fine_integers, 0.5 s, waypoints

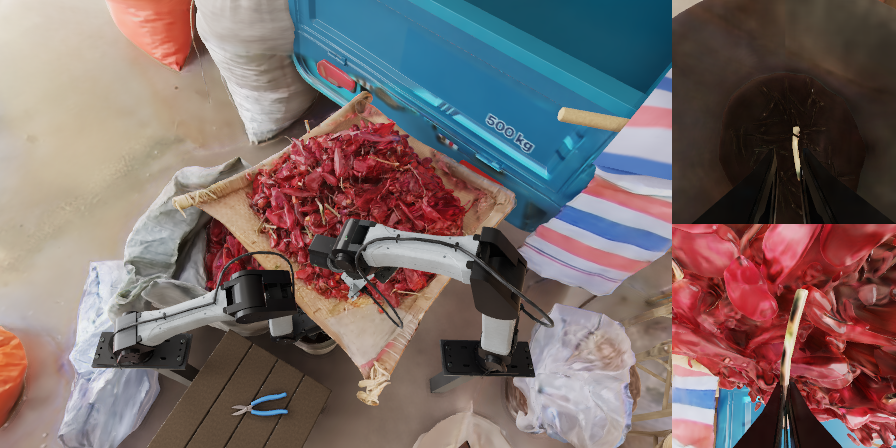R 207 -159 609, 51 -43 -74, 70 71 7, 5. L 175 22 213, 51 -26 -82, -48 -88 -1, 20. Camera -193 -25 1428, 50 -1 -87, 2 -100 3
20670,-15890,60882,9494,22327,-2753,457,17543,2195,21276,27818,-7117,8906,1954

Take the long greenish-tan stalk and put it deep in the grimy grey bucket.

20427,-14997,63176,9565,22274,-2225,0,17548,2201,21281,27821,-7119,8914,1961
